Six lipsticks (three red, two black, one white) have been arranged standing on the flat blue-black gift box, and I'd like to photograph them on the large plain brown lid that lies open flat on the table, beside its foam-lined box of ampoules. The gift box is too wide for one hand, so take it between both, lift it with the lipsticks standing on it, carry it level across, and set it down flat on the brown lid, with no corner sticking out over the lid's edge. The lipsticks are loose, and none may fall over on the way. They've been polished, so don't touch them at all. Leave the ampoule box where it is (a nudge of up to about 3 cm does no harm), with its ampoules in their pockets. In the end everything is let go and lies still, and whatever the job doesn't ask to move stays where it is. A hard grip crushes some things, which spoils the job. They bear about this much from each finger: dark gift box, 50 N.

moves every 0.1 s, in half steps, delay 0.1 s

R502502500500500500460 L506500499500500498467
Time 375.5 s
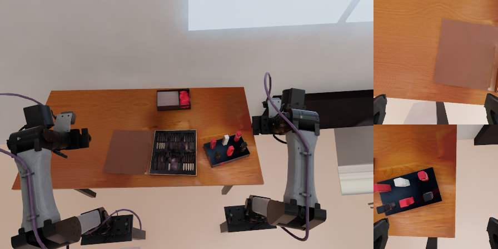C560 R579668346499589545600499504090 L398667333493586550599501511090

R502504502498500502460 L512502501503500497467
R507514506497498505460 L538504502506504493481
R510522508492496508460 L565508504506508489500
R513532513491494512460 L587508503509514486500
R511538515488490516476 L594508502510514484500
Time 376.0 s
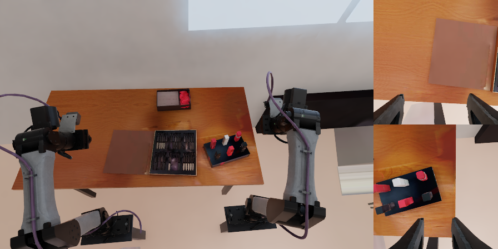C560 R581670347497590543600502503006 L405668334498586551600499506057

R507536514490488516495 L587510503508512483500
R506534511490488516500 L589510505507514485500
R502534511490486516500 L589512507507514485500
R504536511490486516500 L593514506507516485500
R504538509490488518500 L593512504508516483500
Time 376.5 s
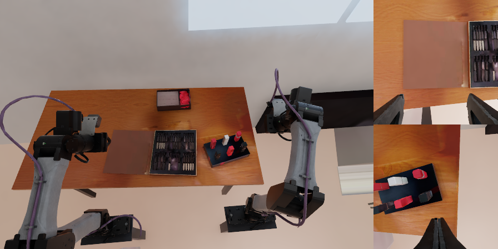C560 R585677350488592537599510505000 L423672334511584553599492493057

R504538509490488518500 L593512506508516483500
R503536507490488518500 L593512506508516483500
R497526503493488515500 L564506506507510487500
R495524503493488515500 L564508508505510487500
R497524503492490517500 L570512509503512488500
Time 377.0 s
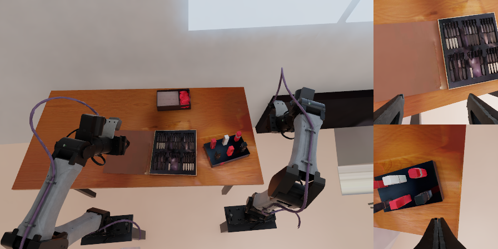C560 R588684353480593531598518508000 L437675334522582553597485482057

R501528504490490518500 L587522507501516488500
R499524504490492516500 L572524506500514490500
R499520506493490515500 L570526507501512488500
R499516506495490515500 L576522506503514486500
R502520509494490517500 L593522504503520486500
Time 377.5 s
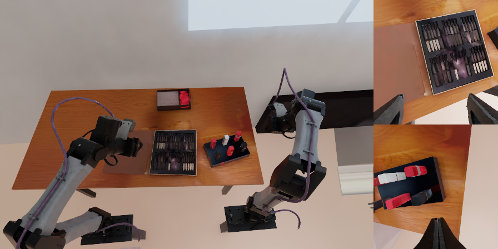C560 R590690355473593525596525509000 L451680334532580551594481471057

R499518504493492515500 L572516506501514488500
R497520503492490517500 L572518506503514486500
R497518503492490519500 L577518505503516486500
R501524506491490521500 L592524500503522486500
R497518503492492517500 L571518503501516488500
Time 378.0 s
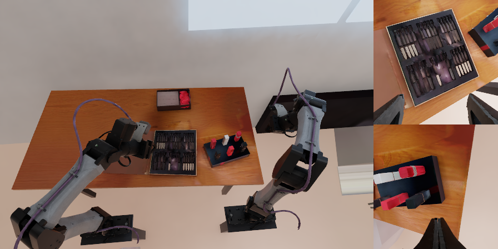C560 R593696357466592519594532510000 L466684334543577547588476459057

R494520501492492517500 L571520503503516486500
R492518500492492519500 L575520502503516486500
R495522503491492521500 L592528500503522484500
R497530503489492522500 L598534501503524484500
R496532501487492524500 L598536503503524484500
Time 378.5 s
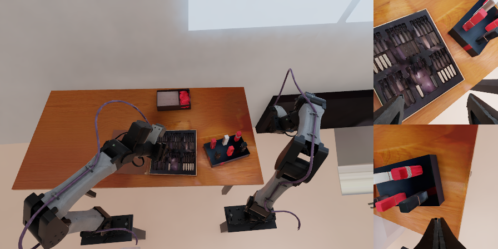C560 R594702359460591513591539511000 L480690334552574542581472449057

R494530501489492524500 L598532503505526485500
R492528500489492524500 L598530503506526483500
R488528497489492524500 L596532503508528483500
R488528497487492524500 L594532502508528483500
R485528495487492524500 L594536502508528483500
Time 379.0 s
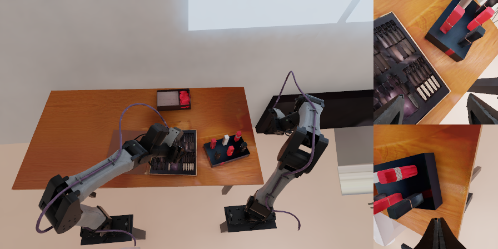C560 R596711361451587506587548511000 L496698334562570535571468438057

R483530494487492524500 L593538504508528483500
R481528492487492524500 L589532507510528484500
R478526489486492526500 L584536508508528483500
R476522489487494524500 L580530509507526485500
R474516486489496522500 L570520509507522485500
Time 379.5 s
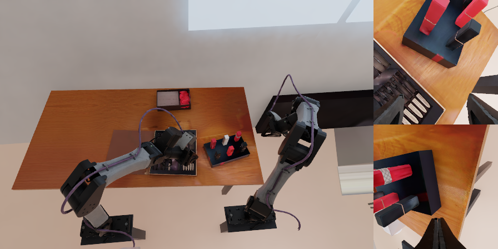C560 R595719361444583498582555511000 L508711335569567525561465429057

R474510486489496520500 L558518507507518487500
R474506486489496520500 L546514504506516489500
R474508486489496520500 L540516505504514491500
R476504487490498518500 L534506503504512493500
R478498487490498516500 L527504500501510494500
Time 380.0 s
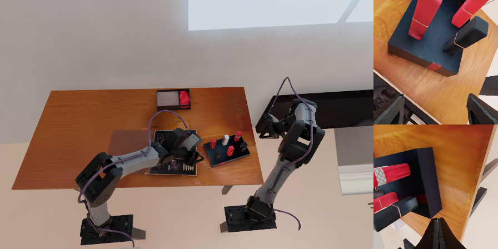C560 R594723361441580495580559511000 L514718336572566521555464425057

R480494487493498515500 L521502498501508496500
R480494487491498514500 L519502498500506498500
R482494488491500514500 L515496497
R482494488491500512500 L511488496502504498500
R482492488493500513500 L509482498502502500500
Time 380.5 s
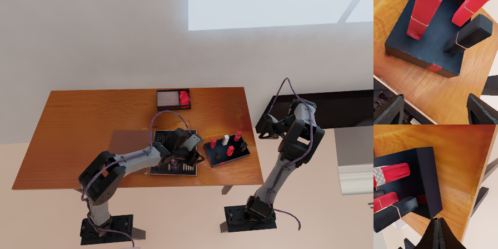C560 R593723361440580495579560511000 L514719336572566521555463425057

R482492488493500513500 L505476497
R482492488493500513500 L504474499
R482492488493500513500 L506474499
R482492488493500513500 L508472500
R484494488494498511500 L508470502
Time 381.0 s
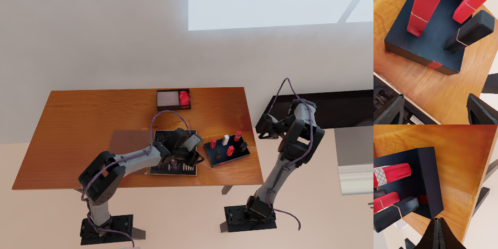C560 R593723361439579494578562510000 L514719336571567520555463425057

R488496491494498509500 L510470502
R493498494495498505500 L510470502505500497500
R497498497 L510470502505500497500
L510470502505500497500
L510470502505502495500
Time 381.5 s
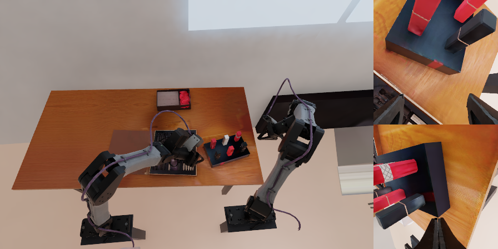C560 R591722359436577492576564509000 L514719336571568520556464426057

L512470501505502495500
L512468501505502495500
L512468501505502495500
L512468501505502495500
L512470501505502495500
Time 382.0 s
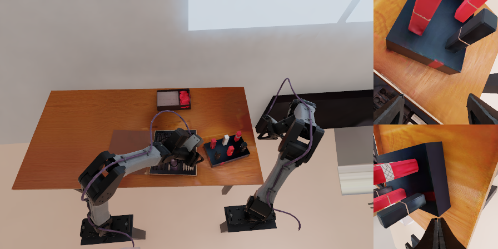C560 R591722359436576492576565509000 L514719336571568520556464426057

L512468501505502495500
L510472502505502495500
L508476502
L506480501
L506480501
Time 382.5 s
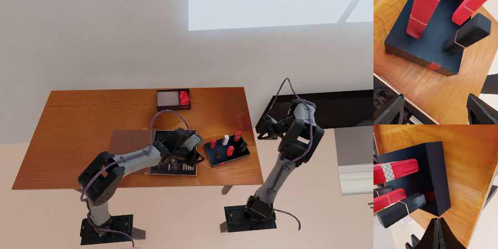C560 R591722359436576492576565509000 L514718336571567520555464425057

L506480501
L506480501
L506480501
L506480501
L506480501
L506480501
L506486501
L504494499
hold
L501502496
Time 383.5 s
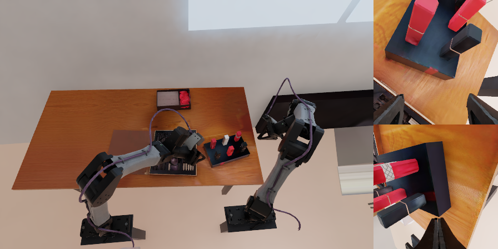C560 R591722360436576492576565509000 L515715336572566521555464424057

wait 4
R499506506507502497500 L507518506500498502500
R497510514511504494500 L513534513500494502500
R487526512512506492500 L528550521502492502500
R478534507512506492500 L540568525501492504500
R473538500511508494500 L542584522499492504500
R473538500511508494500 L541584517497494503500
R478544497507508497500 L535578516498494502500
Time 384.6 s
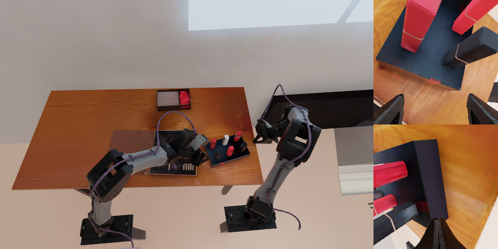C560 R586732357436576492576564509000 L522723338571567523556466424057

R480548496504506499500 L533572516
R487534501504506499500 L522556513
R490532498500506500500 L514554509
R489532494498506502500 L511552506498496502500
R488528489495506503500 L507550506
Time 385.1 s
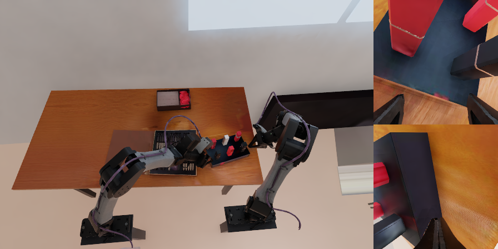C560 R583739356436577492576564509000 L526731339571567524557467425057

R489524485493506505500 L502550500495498505500
R493510494498504502500 L500532498495498503500
R496500501 L501522496496500501500
R498494502500502500500 L501516494
R497492503 L501510494494502501500
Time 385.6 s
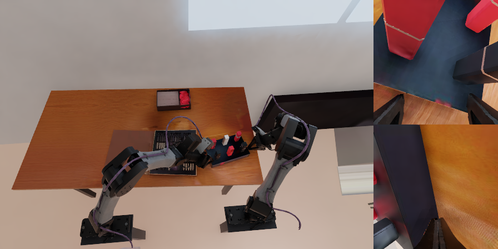C560 R582741354435576491576565507000 L527732339571567523556467424057

R499490504502502500500 L501504494494502499500
R499486506502500498500 L502500492494504499500
R499484506 L502496492497504497500
R499484504 L502492492
R500486502 L503492495
R500488500 L501492496
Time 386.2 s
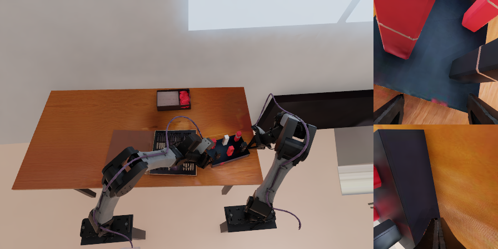C560 R582740355436576491576565508000 L527731339571567522555466424057

R502488500 L501494496
R502488502 L501494496
R502488502 L501494496
R502490502 L501494496
R502490502 L501494496
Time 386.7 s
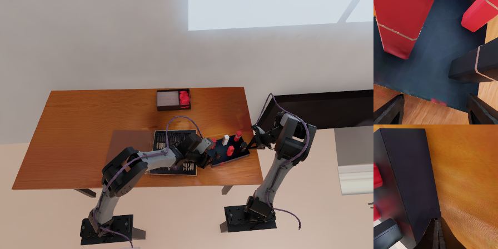C560 R582740355436576491575565508000 L527731338571567522555465424057

R502490502 L500496498
R502490502
R502490502
R502490502
R502490502
R502490502
R502492502
R502492502
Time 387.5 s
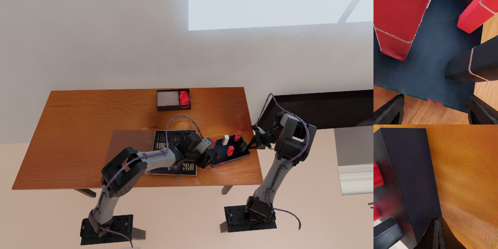C560 R582739355436576491576565508000 L527730338572566521554465424057

R502494500
R500498500
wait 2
R496500499 L500504500
R493500496 L500508498
R487502493 L500512498
R484502490 L498514498
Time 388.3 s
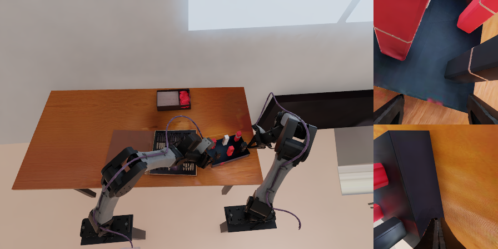C560 R582738355436576491576565508000 L527730338572566521554465424057

R480502489499500504500 L506506499501502496500
R479500491498502508500 L515498499504504493500
R476498489495502511500 L521490498504506491500
R472496488493502513500 L525484497505508487500
R468496487493502515500 L529480498507508485500
R468494487493502515500 L529480498507508485500
R465494484493502515500 L533476497508508483500
R461492483490502516500 L537472498510510482500
R459490483490502518500 L542466497511510480500
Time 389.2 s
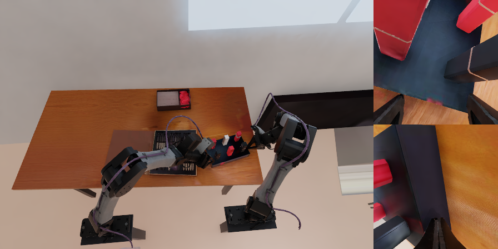C560 R581738354436577492576564508000 L527730338572566521554464424057

R457488480487502520500 L544462497511512478500
R457488480487502520500 L544464497511512480500
R457488480487502520500 L544464497511512480500
R457488480487502520500 L544464497511512480500
R457488480487502520500 L544462497511512478500
R457488480487502520500 L544464497511512480500
R457488480487502520500 L544462497511512480500
R457488480487502520500 L544462497511512478500
R457488480487502520500 L544464497511512480500
R454482478487502522500 L543458501518510482500
R452478475485504523500 L541452507524508483500
R448466474484504525500 L544442504531508482500
R447456472483504529500 L547432500534510483500
R446446474485504530500 L550424497532510483500
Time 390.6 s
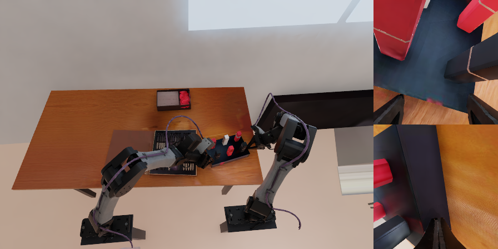C560 R580738354436576491576565508000 L527731338571566522554468422057

R447440478488506528500 L553414493529512480500
R450438483490506528500 L557406494526512477500
R452442487490506526500 L561400495524512475500
R453450490490506526500 L561404495522512472500
R455458492492504527500 L562406497522512472500
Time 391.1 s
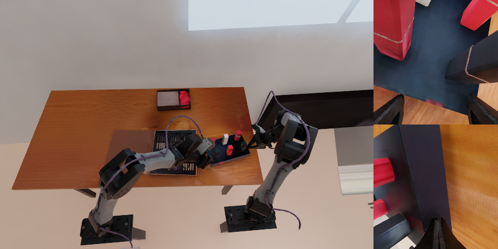C560 R580733353435576490576565507000 L527728338570567525555472421057

R453462490492504525500 L562410497521512472500
R453466490492504525500 L562414499521512472500
R453468490491504525500 L564414500521512472500
R455470490491504525500 L564414500521512472500
R455470488491504525500 L562414499521512472500
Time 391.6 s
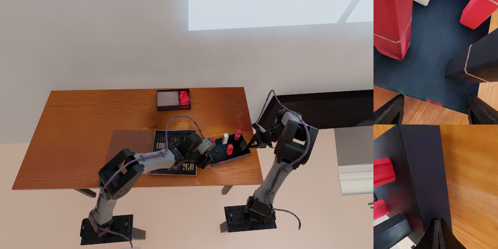C560 R580732353435576490575565507000 L527727338570567525555472421057

R455470490491504525500 L564414500521512472500
R455472488491504525500 L564414500521512472500
R455472490492504525500 L564414500521512472500
R455472490492504525500 L564414500521512472500
R455472488491504525500 L564414500521512472500
R452472487491506525500 L560414499522512472500
R448470487488506526500 L556414498522514472500
R437466486488508526500 L546408496522516472500
R427464486488512526500 L536402496522518472500
R411458485488514526500 L526394491525524469500
R400454488490514526500 L519388490526528467500
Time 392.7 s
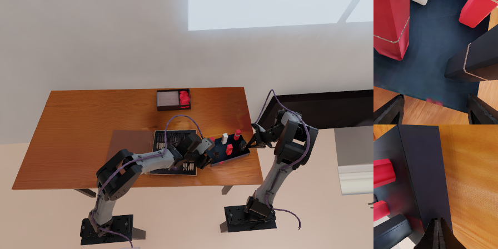C560 R578730352435575491575566505000 L524725337570567525554474420057

R387454492490516528500 L509388488526532465500
R378456494488516528500 L505388485527534463500
R368460496487518530500 L494396482525536462500
R362464496487516530500 L488406481524538464500
R360468496489516532500 L482418480522540466500
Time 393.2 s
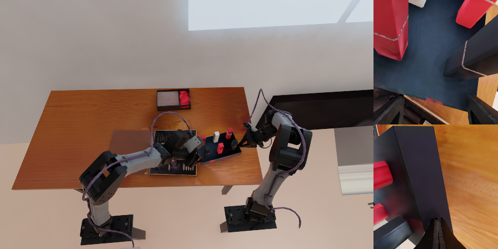C560 R564727352437577493577564502000 L510720337571566523550476417057

R361470498489516532500 L480426479521540468500
R380470498491514533500 L501430478519540467500
R379468500493512533500 L499436475519540469500
R377466502494510536500 L493442474517540469500
R379464500494508536500 L496446471515538470500
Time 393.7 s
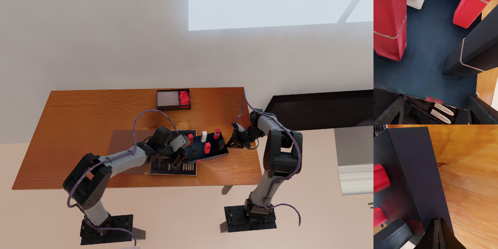C560 R550727351438578494578562495000 L495719337573565520545476414057

R373460499496506536500 L490448471515538470500
R371460500496506536500 L486452470512538472500
R379458500498504536500 L492454470512538472500
R375460501500502537500 L486456468510538472500
R372460503501502535500 L481458467508538471500
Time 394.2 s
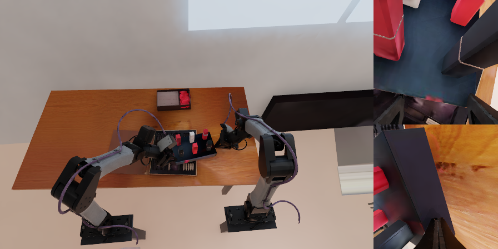C560 R537727350438579495579561490000 L482719337574565517542476412057

R381460503501500535500 L489460465508536471500
R374458505503498533500 L483460466506536471500
R372458507505500532500 L479462463504536470500
R382458507508498530500 L488460463504534470500
R377460510508498528500 L487460466503532468500
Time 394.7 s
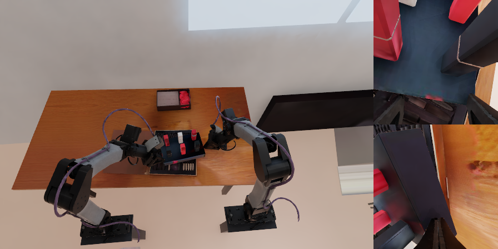C560 R522727349437578494578561486000 L467720337574566514539475412057

R373462517508498528500 L486458468503532468500
R379462521510498529500 L494458472503530466500
R370460525512498529500 L489460475501528466500
R365460530514498530500 L486460479499528465500
R370460531516496530500 L492460480497526465500
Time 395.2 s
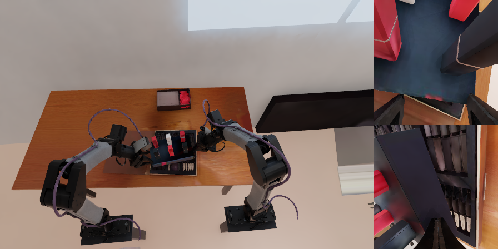C560 R509726347437578493577561480000 L453720335574566511536474410057

R363460529516496530500 L489464477496524464500
R359456526514498530500 L488464473494522464500
R365454528516496530500 L496464472494520462500
R359450528517498532500 L492464472492518463500
R353450527517498534500 L488464471490516463500
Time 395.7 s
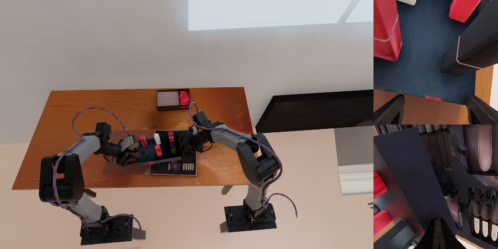C560 R496727345438578492577558476000 L440720337575566509533476409057

R370448531519496535500 L504464470488514463500
R383448532521496535500 L519466467486512462500
R376444532521498535500 L512470462483514466500
R353442533522498538500 L490474461478514469500
R361440535524496538500 L498474463476510468500
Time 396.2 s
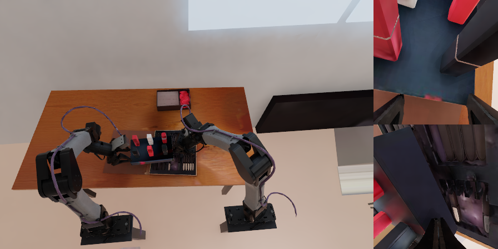C560 R486727344439579491577556471000 L429719338576565508529477407057

R378438535524494538500 L513478458476510470500
R373438536524498538500 L511478451473512472500
R351436537524498540500 L488480452469512473500
R357436534526496540500 L497482450467510472500
R380436533526496540500 L518482447469510475500
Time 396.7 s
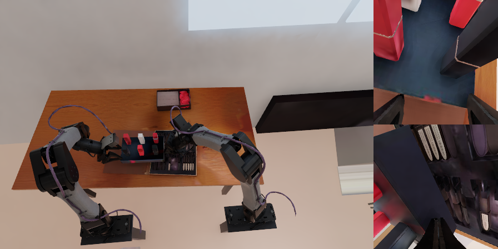C560 R474728342439578490577556469000 L418719340577563508528479406057

R382438536528498539500 L521482443467510472500
R364438542528500541500 L505482448465510472500
R366436540530498541500 L509482449463508471500
R383434538530496541500 L525482444463508471500
R388434537530498541500 L529482443463508471500
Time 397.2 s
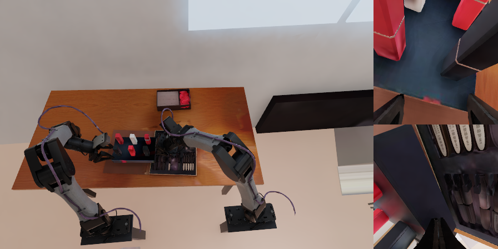C560 R466729341439579490576555467000 L411720340577564508526480405057

R380434541532500542500 L520482445461508471500
R378434543532498542500 L520484447461506471500
R379438539531498544500 L520488445459506471500
R385438540531498544500 L527488444461506471500
R389436541531498544500 L530486447462506469500
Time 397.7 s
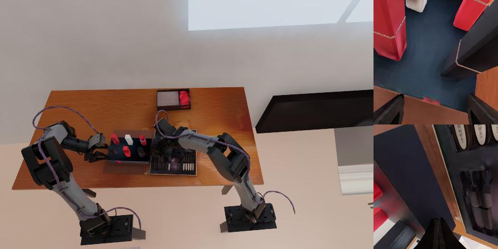C560 R460730340439578491576556466000 L405721341577564507525481405057

R391436542531498544500 L534486448461506471500
R395434540531498544500 L536486448461506471500
R399434541531496544500 L540486447461504471500
R403436540532496542500 L545488446461504471500
R407436541532496542500 L546490447461504471500
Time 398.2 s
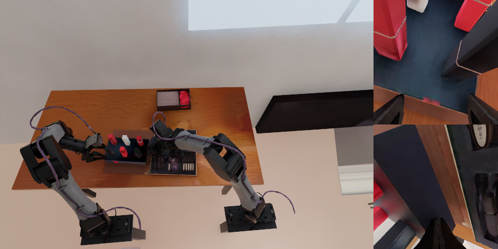C560 R457731340438578491576556466000 L401723342577564507525481405057

R411438540532496542500 L550488448461504471500
R413438540532496542500 L552488448462504469500
R413436540532496542500 L552486448461504471500
R413436540532496542500 L552484448461504471500
R413434540532496542500 L552482448463504471500
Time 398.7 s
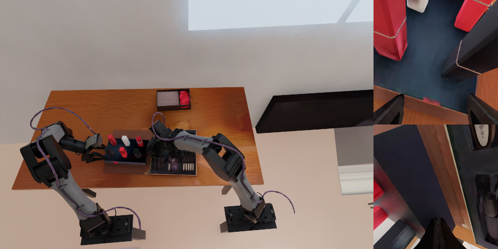C560 R457732340439578491576555466000 L401724342577564506524480405057

R413434540532496542500 L552482448463504471500
R413434540532498542500 L552482448463504471500
R413434540532498542500 L552482448463504471500
R413434540532496542500 L552482448463504471500
R413434540532496542500 L552482448463502471500
R415434543531496544500 L552482448463502471500
R415432543531498544500 L552484448463504471500
R417432541531500544500 L550488450463504471500
R419442542532502542500 L550496450463506473500
R422452540532504542500 L547504453462506475500
R424460539530504539500 L545512453462508475500
R426466537529504537500 L545514453462508477500
R429470536529502537500 L547514453464508476500
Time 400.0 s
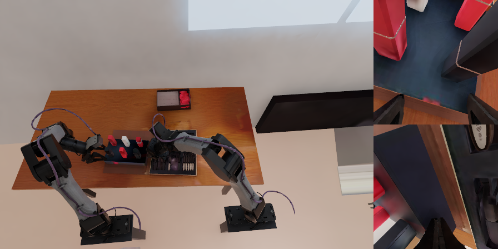C560 R456733340438578493575556465000 L400727342577564505524478405057

R431476534527502535500 L550514451464506476500
R434482533526500532500 L550510448464506476500
R435484533524500532500 L551508446464506476500
R438484531524498530500 L553506444464506476500
R440480530524498530500 L553506444464506476500
